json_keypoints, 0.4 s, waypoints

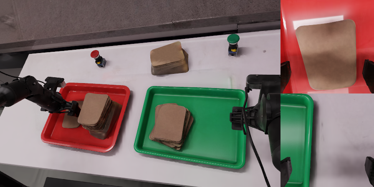R 257 -301 130, 35 -1 -93, -4 -100 0, 99. L 322 352 42, 10 0 -99, -13 -99 -1, 99. Camera 10 -212 716, 46 34 -82, 14 -94 -31
{"right": {"points": [214.7, -298.8, 242.5, 259.8, -241.1, 130.3, 254.7, -360.2, 130.2]}, "left": {"points": [309.6, 352.1, 161.8, 314.1, 293.0, 41.5, 329.9, 411.4, 43.3]}}

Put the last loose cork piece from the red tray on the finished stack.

{"right": {"points": [214.6, -298.8, 242.4, 259.7, -240.8, 130.2, 254.6, -360.5, 130.2]}, "left": {"points": [309.1, 350.4, 137.8, 322.2, 291.1, 18.3, 320.4, 410.5, 18.5]}}
